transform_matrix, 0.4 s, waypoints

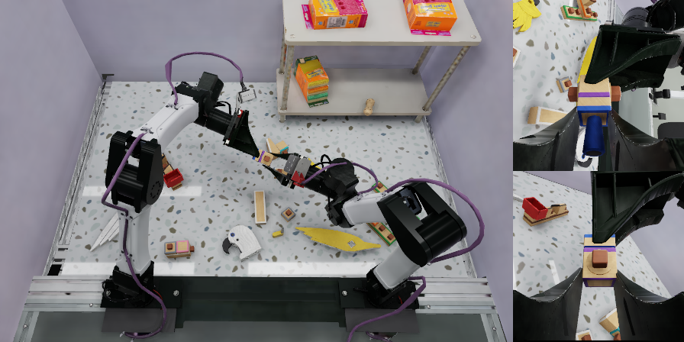R 310 -22 174, 40 91 8, 78 -38 50, 31. L 326 15 186, -27 -92 -28, -58 -8 81, 30. Camera -170 15 961, 49 0 -87, 0 -100 1
right matrix: -0.487 0.776 0.401 0.310 0.139 -0.384 0.913 -0.022 0.862 0.501 0.079 0.174; gripper: 0.031
left matrix: 0.771 -0.575 -0.273 0.326 -0.384 -0.078 -0.920 0.015 0.508 0.814 -0.281 0.186; gripper: 0.030

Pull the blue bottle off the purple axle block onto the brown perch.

right matrix: -0.414 0.794 0.445 0.311 0.197 -0.400 0.895 -0.038 0.889 0.458 0.009 0.148; gripper: 0.000
left matrix: 0.782 -0.589 -0.201 0.341 -0.341 -0.135 -0.930 0.035 0.521 0.796 -0.307 0.190; gripper: 0.000
